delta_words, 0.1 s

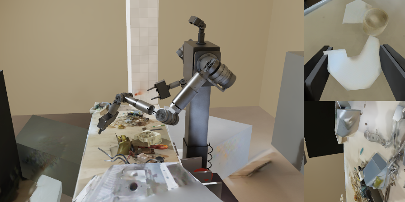R -11 769 2271, -93 37 -9, 36 93 4, 80. L -333 829 1690, -45 86 24, 41 -3 91, 38. Camera 896, 0 34 94, 100 0 0

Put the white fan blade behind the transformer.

R right 1 down 2 away 1 tipaway 0 L right 7 down 6 near 41 tipnear 1 ccw 6 tipright 2 close 3
